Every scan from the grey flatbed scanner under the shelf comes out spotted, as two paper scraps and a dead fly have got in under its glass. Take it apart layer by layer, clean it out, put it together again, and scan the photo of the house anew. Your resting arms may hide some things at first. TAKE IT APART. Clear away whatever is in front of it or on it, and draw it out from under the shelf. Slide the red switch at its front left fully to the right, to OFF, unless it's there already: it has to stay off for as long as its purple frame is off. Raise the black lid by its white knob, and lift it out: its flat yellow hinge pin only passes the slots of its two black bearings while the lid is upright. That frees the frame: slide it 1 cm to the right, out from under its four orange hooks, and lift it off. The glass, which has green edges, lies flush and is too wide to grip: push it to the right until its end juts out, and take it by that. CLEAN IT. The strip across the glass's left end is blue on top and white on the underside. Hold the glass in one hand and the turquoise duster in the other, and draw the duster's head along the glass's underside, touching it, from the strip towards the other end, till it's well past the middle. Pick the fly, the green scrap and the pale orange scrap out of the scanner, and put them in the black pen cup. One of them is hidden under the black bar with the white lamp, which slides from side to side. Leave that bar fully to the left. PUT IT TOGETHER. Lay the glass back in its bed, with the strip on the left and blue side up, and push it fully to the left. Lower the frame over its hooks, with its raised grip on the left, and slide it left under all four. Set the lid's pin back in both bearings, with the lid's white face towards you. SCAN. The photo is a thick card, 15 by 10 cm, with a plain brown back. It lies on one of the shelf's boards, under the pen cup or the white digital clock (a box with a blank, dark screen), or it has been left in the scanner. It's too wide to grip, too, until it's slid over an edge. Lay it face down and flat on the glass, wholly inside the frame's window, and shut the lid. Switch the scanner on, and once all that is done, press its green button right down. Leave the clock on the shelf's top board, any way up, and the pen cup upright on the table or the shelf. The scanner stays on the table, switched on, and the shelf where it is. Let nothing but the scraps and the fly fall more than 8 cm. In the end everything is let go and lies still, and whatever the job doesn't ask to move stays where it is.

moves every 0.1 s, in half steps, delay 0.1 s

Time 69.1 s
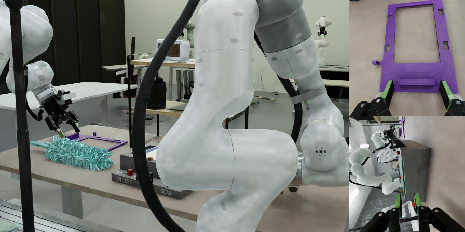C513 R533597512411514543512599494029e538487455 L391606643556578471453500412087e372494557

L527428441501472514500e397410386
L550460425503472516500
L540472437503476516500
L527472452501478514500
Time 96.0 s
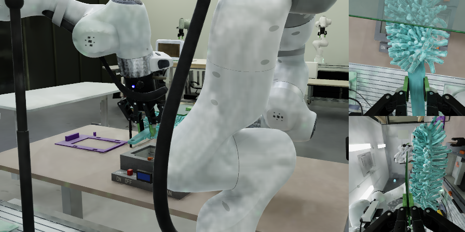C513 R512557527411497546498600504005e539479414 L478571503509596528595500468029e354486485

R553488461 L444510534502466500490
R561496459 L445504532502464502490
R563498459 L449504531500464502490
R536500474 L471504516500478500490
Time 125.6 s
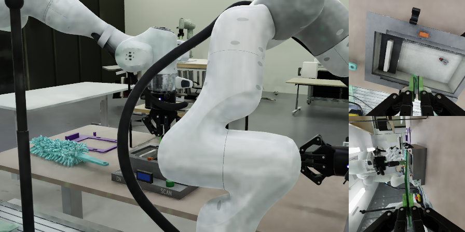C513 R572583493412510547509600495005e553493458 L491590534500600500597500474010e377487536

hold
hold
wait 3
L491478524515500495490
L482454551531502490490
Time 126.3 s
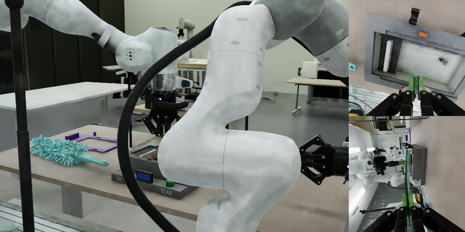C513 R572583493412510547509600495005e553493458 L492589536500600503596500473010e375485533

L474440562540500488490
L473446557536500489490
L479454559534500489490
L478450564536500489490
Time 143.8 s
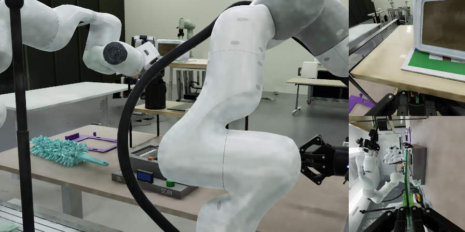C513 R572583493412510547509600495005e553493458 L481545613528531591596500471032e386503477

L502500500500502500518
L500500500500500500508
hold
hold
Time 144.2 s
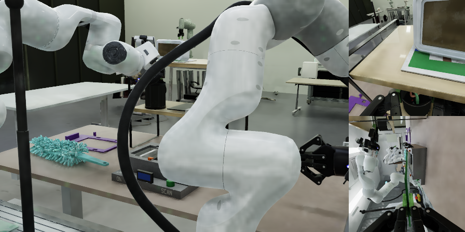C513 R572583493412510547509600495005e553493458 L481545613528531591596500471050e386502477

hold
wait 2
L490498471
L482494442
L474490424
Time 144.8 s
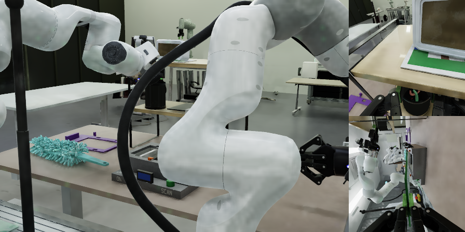C513 R572583493412510547509600495005e553493458 L481545608528531591595499470050e383502475

L479492449
L481504457495512505500
L480514451491524508500
L480512451491522506500
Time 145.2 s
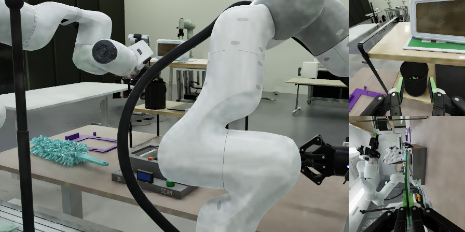C513 R572583493412510547509600495005e553493458 L477545596535534587593501463050e372500470

L482516463489524508500
L492520471488532513500
R472500512500500498494 L487526478486534511500
R446498525497498496494 L486520482488528511500
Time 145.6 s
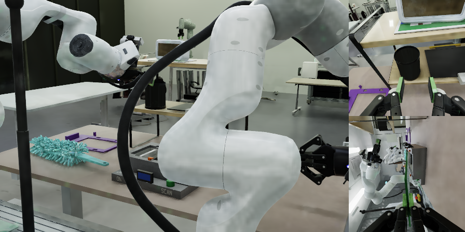C513 R571583493412510547509600496005e551492456 L474549590548543576583504445050e362494474

R433498534 L494514481491524508500
R442496534 L494518479489524508500
R445498530500502498494 L490518482489526508500
R442498528 L492518481491524508500
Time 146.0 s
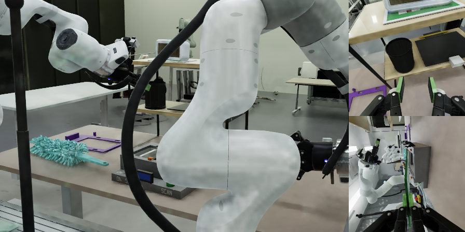C513 R558583499412512546510599495005e545486449 L473552585558551563572504431050e353486485

R441496532 L493518483492524510500
R443498532500500498494 L492518479492526510500
R445500530e492482438 L493518483492526510500
R444500534e494484442 L491518486494526509500
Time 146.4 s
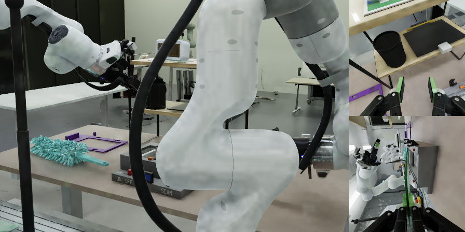C513 R545582506411513544512599494005e541482439 L471556581565558549558504419050e343481501

R446500533500502498494 L493516483494528509500
R451502528 L493518483491524508500
R448506533 L495520485494526509500e444506595
R446506537 L494520481494532511500
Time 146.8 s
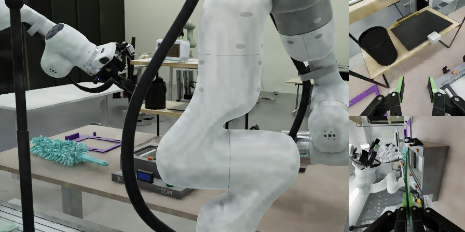C513 R534582512411514544513599494005e539480432 L470559578569564535542504409050e332480519

R453506532 L495514485495524507500
R453508532 L491516486493526507500
R456508533 L493520483496532509500
R457508529 L497514486496526509500
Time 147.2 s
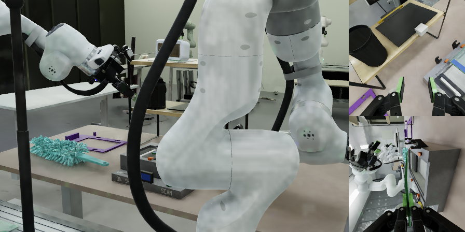C513 R524584518411514544512599494005e538480432 L469562574570569518522503403050e323484535

R479506517 L498510490498526509500e470530565
R505500503 L499514486502534510500
R506498501 L500522478498540511500
L497518486498540509500
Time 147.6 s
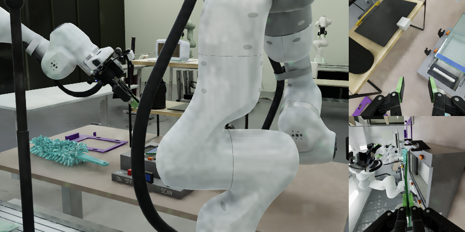C513 R522585520412514545513599494005e537480433 L469566570567574502499503400050e317491551

L498516490500538508500
L499516486500540510500
L501510494499522506500
L501506496499518504500
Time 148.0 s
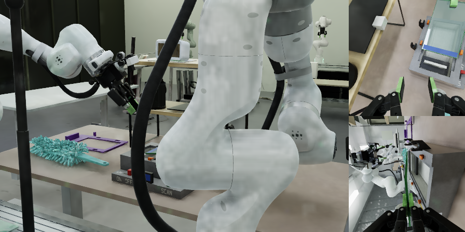C513 R522585520412514544513599494005e537480433 L468569568561578485474501403050e314500565

L499510494503522505500
L500512490499526506500
L501508496499524506500
L499510494499522506500
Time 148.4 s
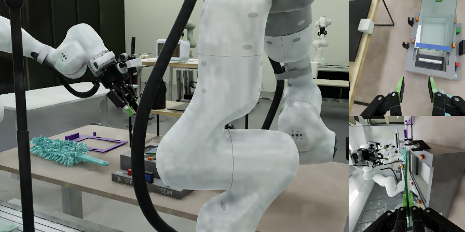C513 R522584520412514544513599494005e537480433 L468571566555580476458501409050e316505571

L500510492501522506500
L501506496500518502500
L502504500500508500500
L499500506e501496496
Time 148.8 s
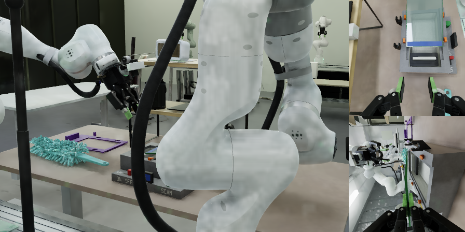C513 R522584520412514544513599494005e537480433 L468573564549582470448500415050e318507574

L499500504e502490491
hold
hold
hold
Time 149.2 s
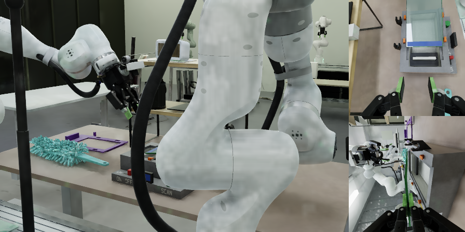C513 R522584520412514544513599494005e537480433 L468573564549582470448500415050e318507574

hold
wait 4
R500508500
R500514500498500500494
R500516500
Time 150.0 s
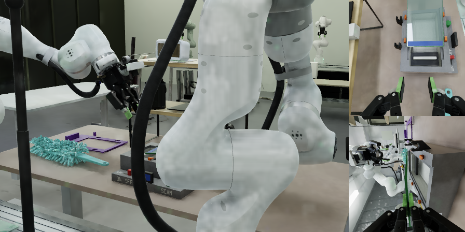C513 R522586520412514545513599493005e537480434 L468573565550582470448501414050e318507574

R500514500
R502512502
R500512500
R500508500
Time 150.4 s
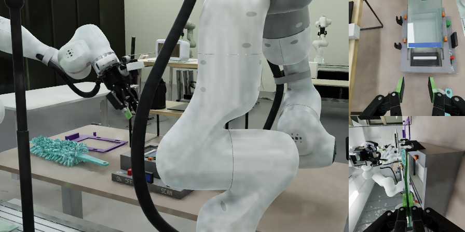C513 R522588520412514544513599493005e537480437 L468573565550582470448501414050e318507574

hold
hold
hold
R502500500500498500514 L480502520500500500537
R502500500500498500508 L458504543500500500537
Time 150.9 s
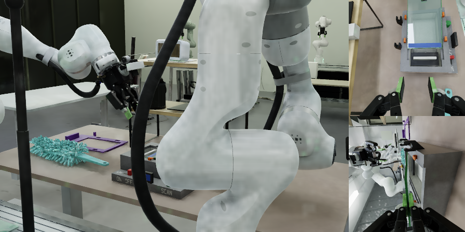C513 R522588520412514544513599493006e537481438 L467573566550582471448501414052e316507574

R500500500500500498507 L462502534498500500534
R500514498 L465500528498500498525
R502524498 L465504530500500500515
R500518500 L468502531500500500506
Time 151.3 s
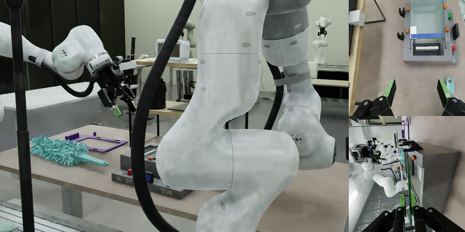C513 R522590520412515544514599493013e537481440 L459574574550582471449500414087e310510573

R500516502 L462502532
R500518502 L462504532
R500516502 L469504529
R500518502 L464502534498500498500
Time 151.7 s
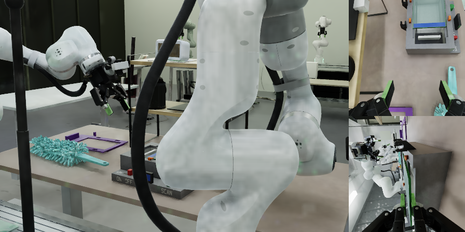C513 R522594519412515544513599493013e536483445 L451574582550581471449500414087e304513571

R503518504 L464504534
R502516502 L469504531e479508488
R513508493 L464504532e474510485
R528498486 L464504532500500500500
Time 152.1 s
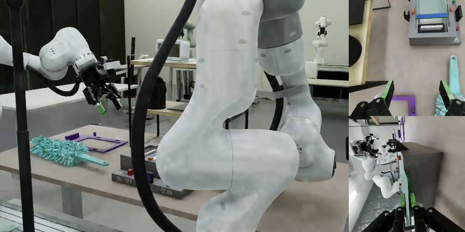C513 R523597520412515544513599493013e537484449 L445575587551581470449500414087e298516569

R523498485 L469504531
R522500485 L464504532
R521504483 L464506534498500498500
R520502486 L470504533
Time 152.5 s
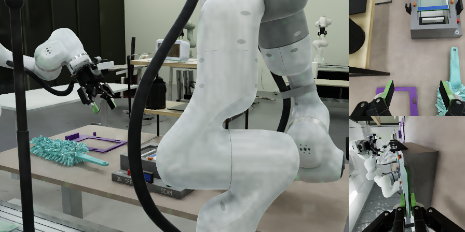C513 R528597516412515545513599493013e538484447 L437575595551581470450500413087e294518566

R509498494494500489500 L464504532
R494500501487498478500 L462506534
R495494503490500482500 L470504533
R497494496493502483500 L466504531
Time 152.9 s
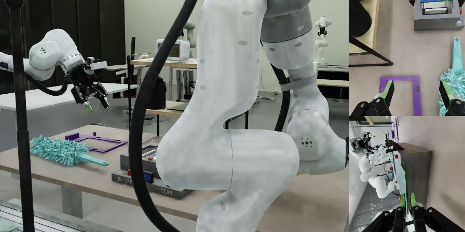C513 R529595516414526544523597488013e537481438 L429576603552580470450500413087e291521564

R501506494487502478500 L464506534500500498500
R496498501491500484500 L468504533
R496492501493500483500 L464504532e488508492
R501508496487502476500 L464506534e493504495
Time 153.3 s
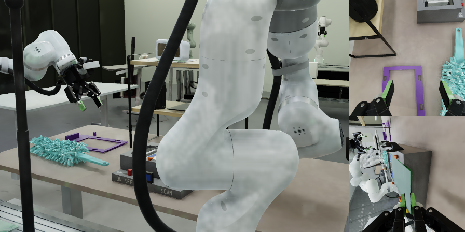C513 R529596516418538542534592482013e537479424 L423577608553579471451501413087e288523563

R496498501490502482500 L469506531
R496490499493502483500 L466506531498500498500
R504506497487500478500 L464506534
R498500502490500482500 L468504531
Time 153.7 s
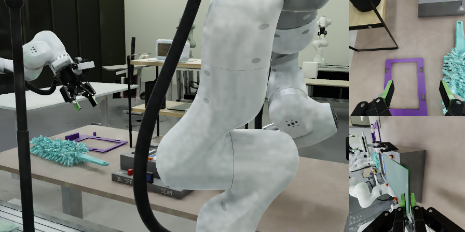C513 R529596516426554539548584475013e536478415 L416577616554579471451501413087e286523561

R487494507497502495500 L465504530
R485508507 L466506535
R488504511 L470506533
R486500513 L466506533498500500500
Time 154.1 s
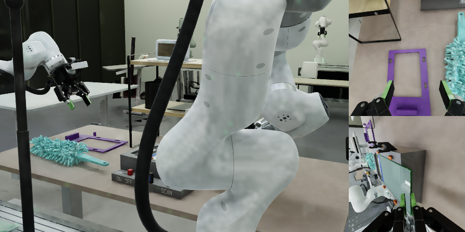C513 R526595517427556539549583473013e535479411 L408578624554579471451501413087e285525561

R484500513 L464506534
R484502513 L466506533
R484504513 L466506531498500498500
R484504513 L466508535
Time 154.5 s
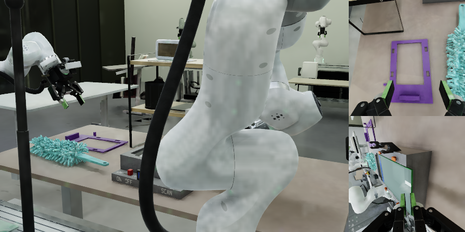C513 R523595519427556539549583473013e535478412 L402578630554579471452501412087e284526561

R486502511 L469508531e503502505
R493500507 L469512529e504504509
R501496504 L468518535
R500496502 L468514533
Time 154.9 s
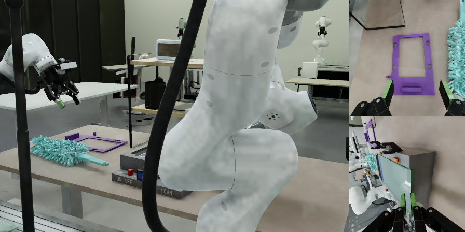C513 R521595520427556539549583473013e535478413 L395580637555578471452501412087e284527562

R496498503 L471528526496500501500
R493500504 L477540527
R491502506 L470562535
R489502508 L477568525
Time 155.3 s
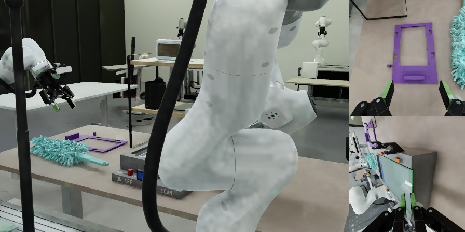C513 R520594521427556539549583473013e535478413 L388587644555578470453500412087e285530564

R489504508 L494574509
R490506510 L497576507
R493506507 L502548502
R497504505 L502518500
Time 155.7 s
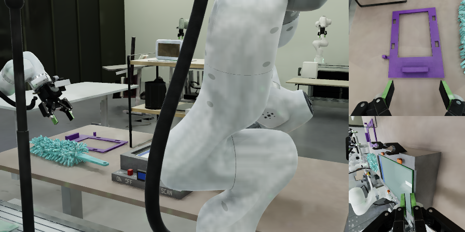C513 R518594522427556539549583473013e535478414 L387601645555578469452499412087e284534566

hold
R516486491
R527470482 L498506498
R534460477 L500506498
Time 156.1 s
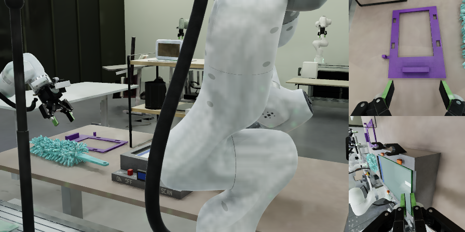C513 R521592521428557539550582473013e535478412 L387600645555578470452500412087e284535566

R517476484e492502473
R512488487e490500490
R510486490
R516478491
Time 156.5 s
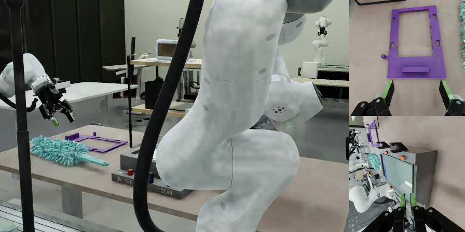C513 R525588519427556539550583473013e534479406 L387600645555578470452499412087e284535566

R514482489
R510490490
R511490492
R511486492
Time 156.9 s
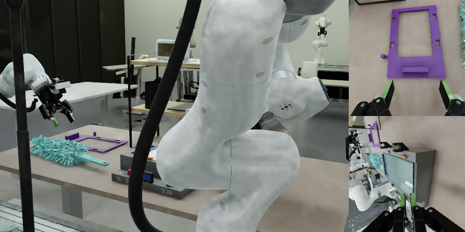C513 R527585517427556539550583473013e533479403 L387600645555578470452499412087e284535566

R511486492
R507490493
R503494495
R502496498
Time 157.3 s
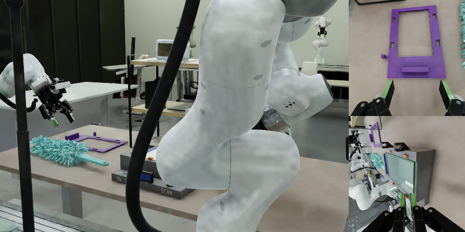C513 R528584516427556539550583473013e533480401 L387600645555578470452499412087e284535566

R502498498
R502498498
R502498498
R502498498
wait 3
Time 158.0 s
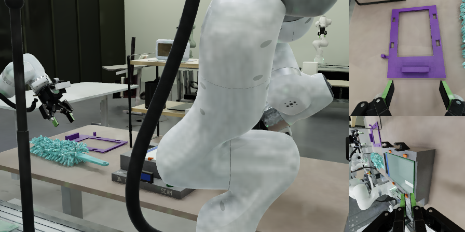C513 R528583516427556539550583473013e533480401 L387600645555578469452499412087e284535567

hold
L509516496
L519532492
L524540489
L521534492
L511524494
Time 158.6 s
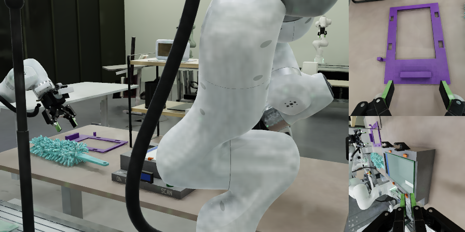C513 R528583516427556539550583473013e533480401 L391607643555578469452499412087e284537568

L505512497
L507512496
L507512496
L509516496
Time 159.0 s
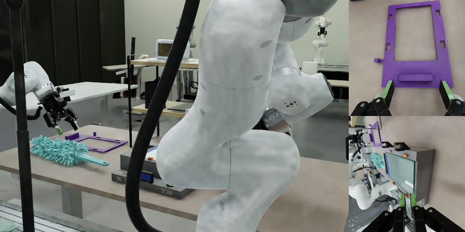C513 R528583516427556539550583473013e533480401 L392609642554578469452499412087e284538568

L507516496
L505514497
L507514496
L506510499
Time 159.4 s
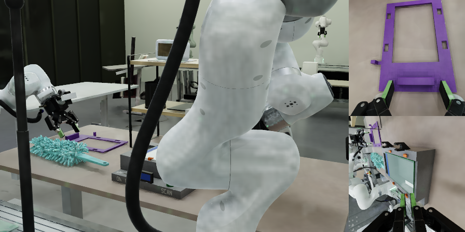C513 R528583516427556539550583473013e533480401 L393612641555578469452499412087e285539569

L502504500
hold
hold
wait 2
L500500500502500500460
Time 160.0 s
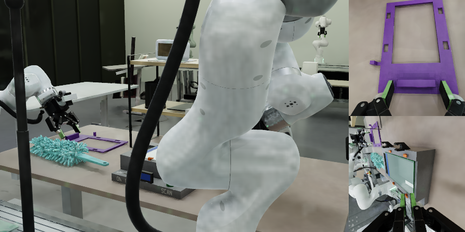C513 R528583516427556539550583473013e533480401 L394612641555578469452499412087e285539569

L500500500502500500460
L500500500502500500460
L500502500500500500460
L500502500500500500460
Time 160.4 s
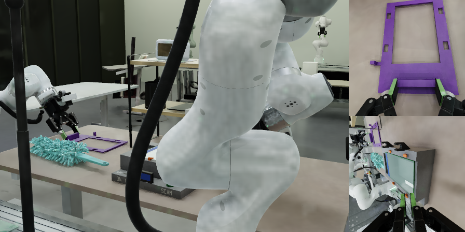C513 R528583516427556539550583473013e533480401 L394612641555578470452500412071e284539569

L500502500500500500460
L500502500500500500460
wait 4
L497468495
L493434487
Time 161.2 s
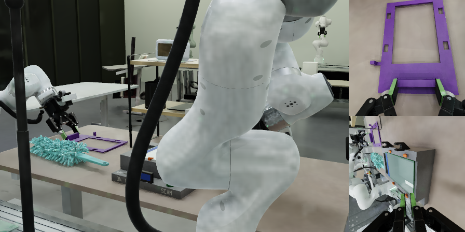C513 R528583516427556539550583473013e533480401 L394612641555578470452500412071e284537567

L490406482
L486408480
L493416483
L493416483
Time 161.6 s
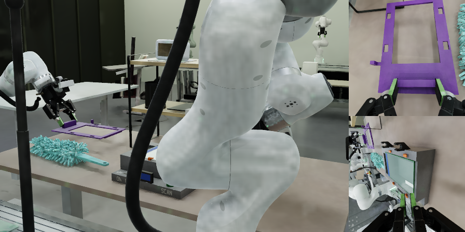C513 R528583516427556539550583473013e533480401 L392594638555578470452500412071e283532563

L494446489
L495480497
hold
L504496501
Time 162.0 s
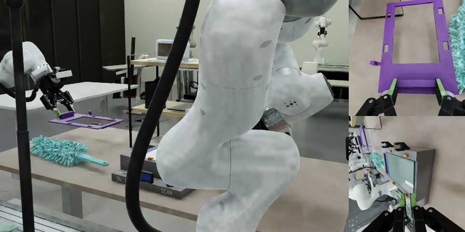C513 R528583516427556539550583473013e533480401 L391589637554578470452500412071e283529561

L500490500
L500490500
L500494498
hold
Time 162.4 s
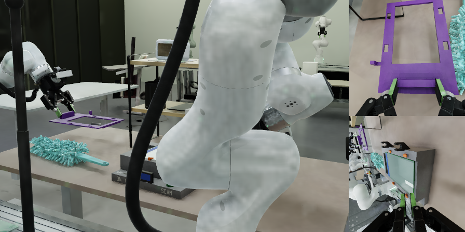C513 R528583516427556539550583473013e533480401 L391588637555578470452500412071e283530561

hold
hold
hold
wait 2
R505480503507494493540 L500490471500502500490
